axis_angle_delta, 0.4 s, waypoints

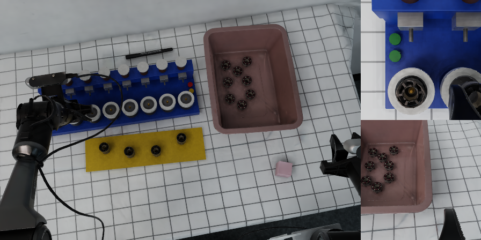R 209 -330 234, 82 -12 -56, -13 -99 1, 37. L 444 254 99, 37 -3 -93, -7 -100 0, 24. Camera 99 40 953, 29 -6 -95, -21 -98 0

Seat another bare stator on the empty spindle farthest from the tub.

right position: 0.0 0.0 0.0; rotation: 0.71 0.28 -0.65 0.1; gripper: 3.8
left position: -0.2 0.1 -1.4; rotation: 0.14 0.99 0.03 1.9; gripper: 1.4
